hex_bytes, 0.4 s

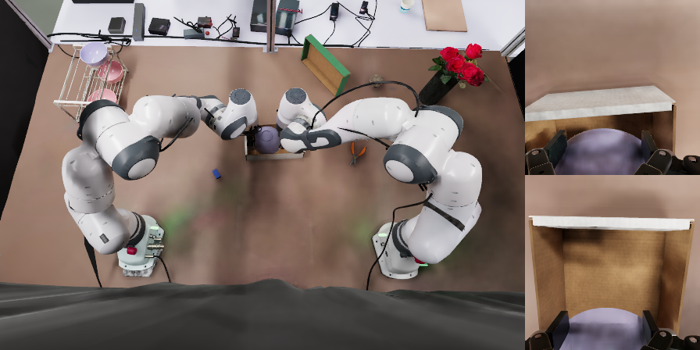R 68 1150 568, -9 99 4, 11 5 -99, 79. L -53 1159 565, 8 100 3, 3 -3 100, 80. Camera 1219, -1 95 32, 100 1 0

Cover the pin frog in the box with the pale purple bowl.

8B37FE86C7F78078054A58D880F89B8148167F64BD
